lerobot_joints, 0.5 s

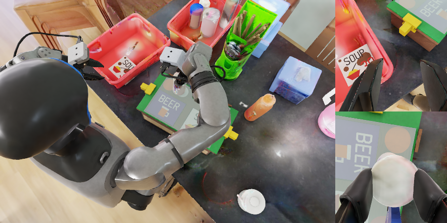R joints -93 -49 73 16 24 37 76, 324 -83 177, -5 32 -95, 100 4 -4, 35. L joints 9 74 22 -35 -55 42 -39, 228 155 200, 44 -65 -62, -82 -57 2, 40. Camera -4 -202 809, 31 15 -94, 43 -90 -1
{"right_j1.pos": -93.2, "right_j2.pos": -49.4, "right_j3.pos": 73.4, "right_j4.pos": 16.3, "right_j5.pos": 23.7, "right_j6.pos": 37.3, "right_j7.pos": 75.8, "right_grip.pos": 43, "left_j1.pos": 9.0, "left_j2.pos": 73.7, "left_j3.pos": 22.1, "left_j4.pos": -34.6, "left_j5.pos": -54.9, "left_j6.pos": 42.0, "left_j7.pos": -38.5, "left_grip.pos": 49}

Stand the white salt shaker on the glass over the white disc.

{"right_j1.pos": -94.6, "right_j2.pos": -49.9, "right_j3.pos": 72.3, "right_j4.pos": 17.8, "right_j5.pos": 24.7, "right_j6.pos": 37.1, "right_j7.pos": 75.8, "right_grip.pos": 24, "left_j1.pos": 9.0, "left_j2.pos": 73.7, "left_j3.pos": 22.1, "left_j4.pos": -34.6, "left_j5.pos": -54.9, "left_j6.pos": 42.0, "left_j7.pos": -38.5, "left_grip.pos": 48}
